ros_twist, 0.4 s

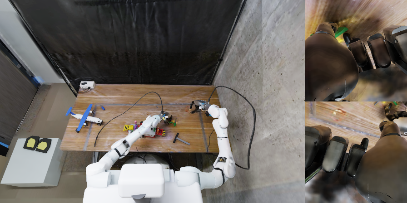R 553 -376 247, -4 34 -94, -98 16 10, 34, tips -29 -139 239, -27 -183 241, -7 -144 142, 13 -146 138, 32 -150 128. L 563 -226 9, -17 -29 -94, 95 -29 -8, 19, tips -31 155 230, -32 181 231, -12 152 144, 5 158 133, 24 162 123. Camera -106 -29 1373, 55 -2 -83, -2 -100 2

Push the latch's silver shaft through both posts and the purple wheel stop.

right_twist: {linear: {x: 0.000, y: 0.000, z: 0.000}, angular: {x: 0.00, y: 0.00, z: 0.00}}
right_gripper: {position: 0.037}
right_thumb: {thumb_x: 0.000, thumb_y: 0.000, thumb_z: 0.000}
right_index: {index_x: 0.000, index_y: 0.000, index_z: 0.000}
right_middle: {middle_x: 0.000, middle_y: 0.000, middle_z: 0.000}
right_ring: {ring_x: 0.000, ring_y: 0.000, ring_z: 0.000}
right_little: {little_x: 0.000, little_y: 0.000, little_z: 0.000}
left_twist: {linear: {x: 0.001, y: -0.001, z: 0.001}, angular: {x: 0.00, y: -0.01, z: 0.00}}
left_gripper: {position: 0.000}
left_thumb: {thumb_x: 0.008, thumb_y: 0.017, thumb_z: -0.009}
left_index: {index_x: 0.006, index_y: -0.020, index_z: -0.009}
left_middle: {middle_x: 0.000, middle_y: 0.000, middle_z: 0.000}
left_ring: {ring_x: 0.000, ring_y: 0.000, ring_z: 0.000}
left_little: {little_x: 0.000, little_y: 0.000, little_z: 0.000}
